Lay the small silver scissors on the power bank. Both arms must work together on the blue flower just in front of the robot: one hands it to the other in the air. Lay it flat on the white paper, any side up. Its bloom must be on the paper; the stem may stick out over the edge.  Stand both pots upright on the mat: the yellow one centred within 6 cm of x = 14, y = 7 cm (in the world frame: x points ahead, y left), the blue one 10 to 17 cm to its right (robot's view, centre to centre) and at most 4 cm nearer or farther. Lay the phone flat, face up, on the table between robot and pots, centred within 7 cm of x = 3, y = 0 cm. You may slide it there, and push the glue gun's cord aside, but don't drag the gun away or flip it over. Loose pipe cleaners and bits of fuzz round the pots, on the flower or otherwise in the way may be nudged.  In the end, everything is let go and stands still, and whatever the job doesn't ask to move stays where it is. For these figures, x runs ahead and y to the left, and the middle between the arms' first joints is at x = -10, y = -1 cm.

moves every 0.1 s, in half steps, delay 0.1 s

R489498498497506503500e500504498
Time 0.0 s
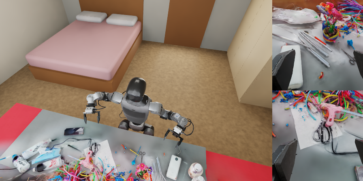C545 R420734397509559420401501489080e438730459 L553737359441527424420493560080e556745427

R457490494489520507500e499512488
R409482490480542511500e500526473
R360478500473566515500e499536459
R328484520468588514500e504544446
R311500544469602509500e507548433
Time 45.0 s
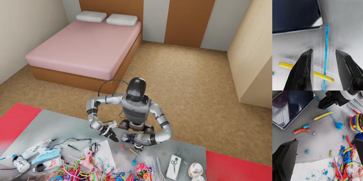C545 R466747374568571482534447423078e418712426 L505780368501600500593500462030e546713363

hold
hold
hold
L502500500500500500470
L502500500500500500470
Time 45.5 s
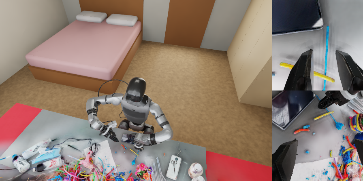C545 R466747374568571482534447423078e418712426 L505780369500600500593500462016e547713363

L502500500500500500484
hold
hold
hold
L505492505
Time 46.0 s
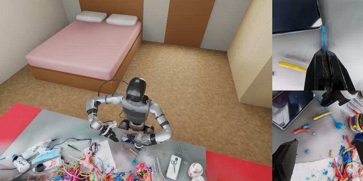C545 R466747374568571482534447423078e418712426 L505780369501600500593500462002e548712364

L511484512
L516478523504500509499
L517476531511500520499
L518472533513498528499
L518472535513502530499
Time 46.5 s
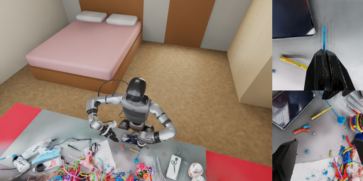C545 R466747374568571482534447423078e418712426 L509775373492600505593509466002e555709368

L521468528514502532499
L523466519514504532499
L525466511513502530499
L524466507515504529499
L515478501510502518499
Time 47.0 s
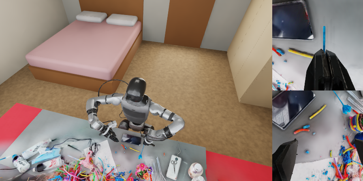C545 R466747374568571482534447423078e418712426 L515768375470594513589533469002e567702377

L506490501506502509499
hold
hold
hold
hold
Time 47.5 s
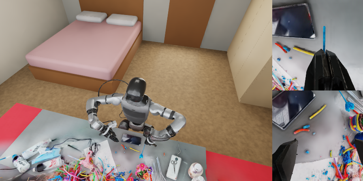C545 R466747374568571482534447423078e418712426 L516766375466593516587537468002e569700379

hold
hold
hold
hold
R500500500500500500466 L489496498501500504499
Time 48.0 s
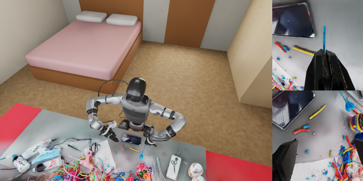C545 R466747374568571482534447423078e418712426 L516766375466593515587537469002e568701379

R500500500500500500466 L477492497504500509499
R500500500500500500479 L469490497507500513499
R500500500500500500495 L464486496508500515499
L464486496508498515499
L473488498504498509499
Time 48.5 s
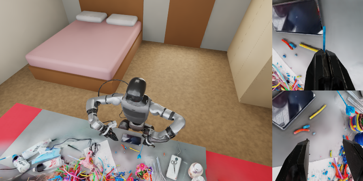C545 R466747374568571482534447423045e418712426 L511765374459589519584545470002e567702377

L473488498504498509499
L468486495505498511499
L464486496506500515499
L462484495506498515499
L462484495508498515499
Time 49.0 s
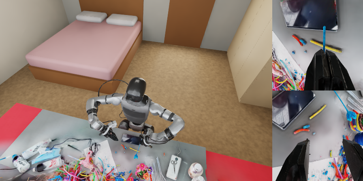C545 R466747374568571482534447423045e418712426 L505763374452585521581552473002e565703375

L472488496505498511499
L472488494505498511499
L468486495505500513499
L464484494508500515499
L464482494506498515499
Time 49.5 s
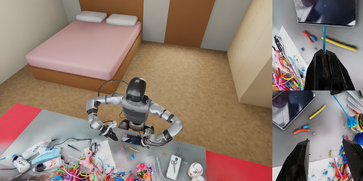C545 R466747374568571482534447423045e418712426 L499761373445580525576560476002e563704373

L464482494506498515499
L470486497505498511499
L470486497505498511499
L468484495505498513499
L466484496506498515499
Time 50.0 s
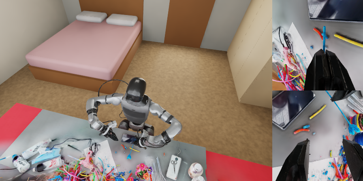C545 R466747374568571482534447423045e418712426 L493759372438574527571567479002e561705371

L468484495505498513499
L470484495505500511499
L472484494505500511499
L476486495504500509499
L477486497502498510499
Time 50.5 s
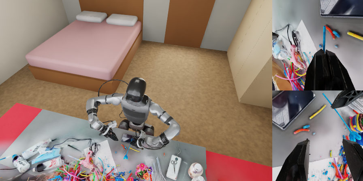C545 R466747374568571482534447423045e418712426 L488757371433569529567572482002e558707369

L477486497502500510499
L479486497502500510499
L479486499504500507499
L481488498504500507499
L481488498504500507499
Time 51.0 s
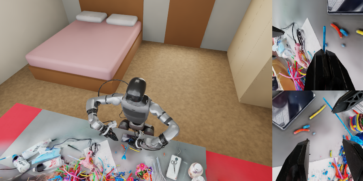C545 R466747374568571482534447423045e418712426 L485756371430565530564575484002e557708368

L483488498502500508499
L484488500502500508499
L484486500502500508499
L483488498502500508499
L483488498501500506499
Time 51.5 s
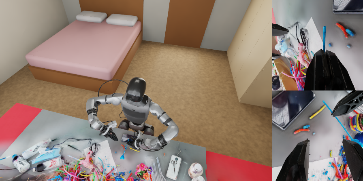C545 R466747374568571482534447423045e418712426 L483756370428562531561578485002e556709367

L483488498501500506499
L483486498502500508499
L483486498502500508499
L483486498502500508499
L485488499
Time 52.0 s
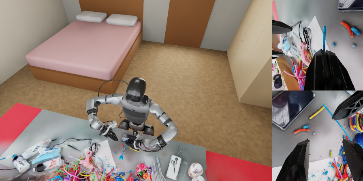C545 R466747374568571482534447423045e418712426 L481755370426560531559580486002e554709367

L488488501
L492490500
L492490500
L492490500
L492490502
L494492501
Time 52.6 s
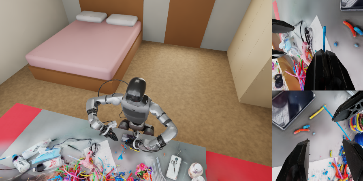C545 R466747374568571482534447423045e418712426 L480754370425559531558580487002e554710366

L496494501
L496496501
hold
hold
hold
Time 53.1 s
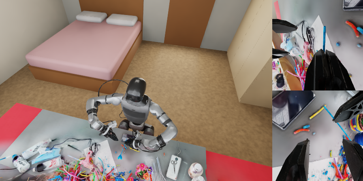C545 R466747374568571482534447423045e418712425 L479754370425558532557581486002e554710366

hold
R500498492494498501500e501500496
R501496471482494502500e502502483
R504496448466486504500e504504464
R507498435454476507500e508502447
R509502434451466511500e512498436
R512508446455456517500e516490428
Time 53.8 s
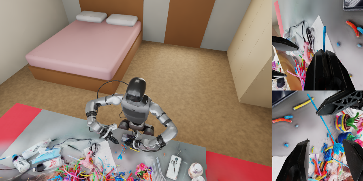C545 R468743362570566472545429446045e420711417 L479754370425558532557581486002e554710366

R512516464464452521500e520482429
R506520480474454522500e522476437
R499522494486462520500e519478450
R496518501495474514500e515484468
R495512503500488508500e507492484
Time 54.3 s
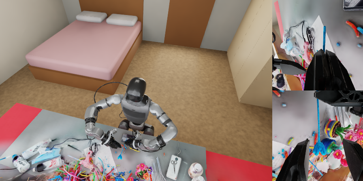C545 R471745357569570480567428479045e423708405 L479754370425558532557581486002e554710366

R496506501
hold
hold
hold
hold
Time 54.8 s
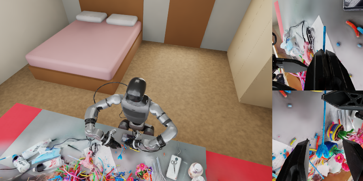C545 R470746357568571481568430480045e424708403 L479754370425558532557581486002e554710366

hold
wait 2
R513516495502502500500e505512495
R538546489504506499500e513532487
R548558487504508499500e517538486
R529538491e511524493
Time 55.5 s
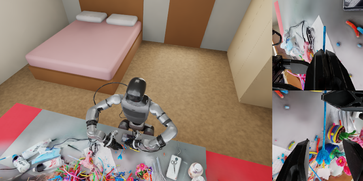C545 R476752356568571481567429477045e425710402 L479754370425558532557581486002e554710366

R507514496
R500504500
hold
hold
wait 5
R500500500500500500460
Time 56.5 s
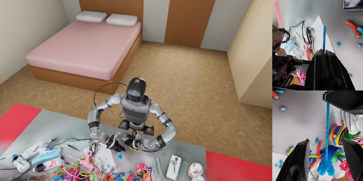C545 R477754355567571480567430477045e426713401 L479754370425558532557581486002e554710366

R500500500500500500460
R500500500500500500469
R500500500500500500489
hold
hold
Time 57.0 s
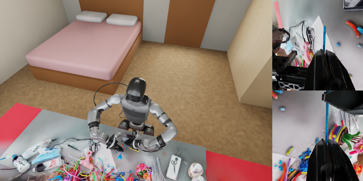C545 R477753355568571480567430477003e426713401 L479754370425558532557581486002e554710366

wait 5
L502500500500500500537
L500500500500500500537
L500500500500500500526
L500500500500500500507
hold
hold
